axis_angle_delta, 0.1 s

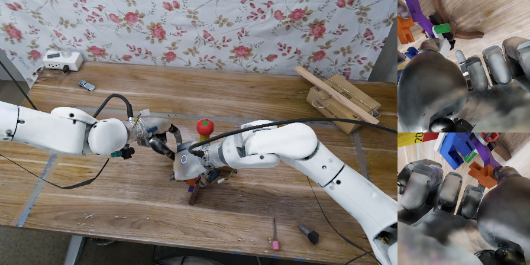R 430 7 142, 1 1 -100, -28 -96 -1, 19, tips 32 -144 243, 31 -174 243, 29 -143 144, 51 -138 138, 63 -148 117. L 508 52 156, -22 -44 -87, 96 6 -28, 32, tips -44 149 230, -42 190 229, -14 157 133, 6 159 130, 23 168 117. Camera 36 -36 891, 60 4 -80, 6 -100 0

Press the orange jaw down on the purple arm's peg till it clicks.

right position: 0.1 0.0 -0.2; rotation: -0.86 0.03 -0.51 0.3; gripper: 0.0; index: 0.0 0.0 0.0
left position: 0.0 0.0 0.0; gripper: 3.4; thumb: 0.0 0.0 0.0; index: 0.0 -0.1 0.0; middle: 0.0 0.0 0.0; ring: 0.0 0.0 0.0
